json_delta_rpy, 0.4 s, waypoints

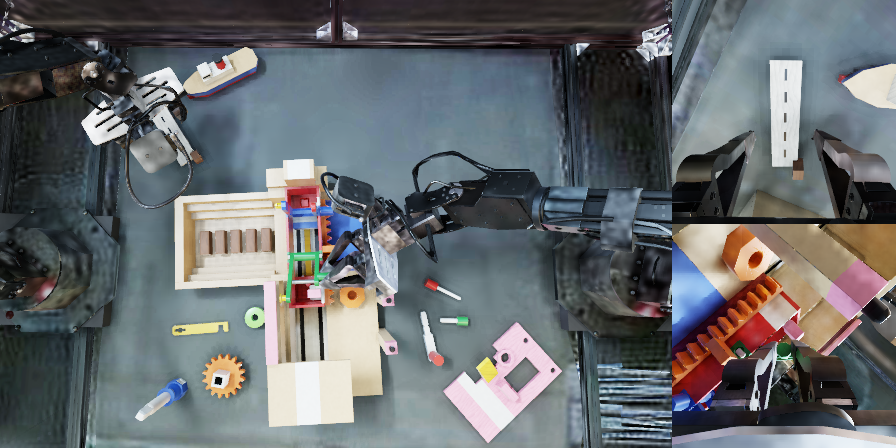R -3 8 118, -42 79 -45, -73 1 68, 13. L 241 297 51, -2 -2 -100, 56 -83 1, 56. Camera 0 1 699, 12 0 -99, 1 -100 0

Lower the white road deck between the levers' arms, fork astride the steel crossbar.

{"right": {"position": {"x": 5.2, "y": -0.3, "z": -0.2}, "rotation": {"roll": 1.2, "pitch": 5.4, "yaw": -1.2}, "grip": 0.00}, "left": {"position": {"x": 0.2, "y": -0.2, "z": 0.2}, "rotation": {"roll": 0.0, "pitch": 0.0, "yaw": -0.1}}}
